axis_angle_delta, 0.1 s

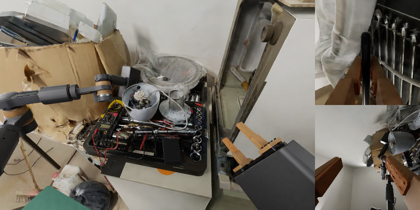R 374 -37 232, 61 77 18, -5 26 -96, 49. L 709 395 54, 79 -7 -61, -62 -2 -79, 8. Base. Head 24 44. Camera 140 23 506, 66 34 -67, 39 -92 -7

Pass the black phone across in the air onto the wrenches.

right position: 0.0 0.0 0.0; gripper: 5.0
left position: -0.2 -0.1 -0.4; gripper: 0.0
base: 0.0 0.0 0.0
